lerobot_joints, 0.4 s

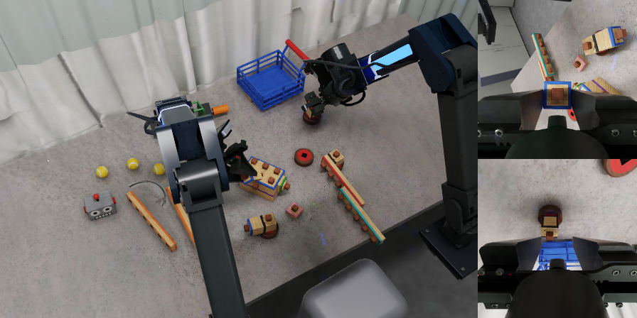R joints -1 122 69 -6 0 0, 471 -263 98, 48 1 -88, 1 100 1, 46. L joints -13 134 99 -75 48 34, 329 44 173, -43 -67 -61, 40 47 -79, 31. Camera -169 354 1037, 51 -29 -81, -51 -86 -1
{"right_j1.pos": -0.9, "right_j2.pos": 122.2, "right_j3.pos": 68.6, "right_j4.pos": -6.1, "right_j5.pos": -0.2, "right_j6.pos": 0.0, "right_grip.pos": 54, "left_j1.pos": -12.8, "left_j2.pos": 134.0, "left_j3.pos": 99.4, "left_j4.pos": -75.4, "left_j5.pos": 48.0, "left_j6.pos": 34.0, "left_grip.pos": 37}

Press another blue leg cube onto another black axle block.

{"right_j1.pos": -1.7, "right_j2.pos": 124.5, "right_j3.pos": 69.6, "right_j4.pos": -3.7, "right_j5.pos": 1.3, "right_j6.pos": 1.7, "right_grip.pos": 55, "left_j1.pos": -12.8, "left_j2.pos": 134.0, "left_j3.pos": 99.4, "left_j4.pos": -75.4, "left_j5.pos": 48.0, "left_j6.pos": 33.9, "left_grip.pos": 0}
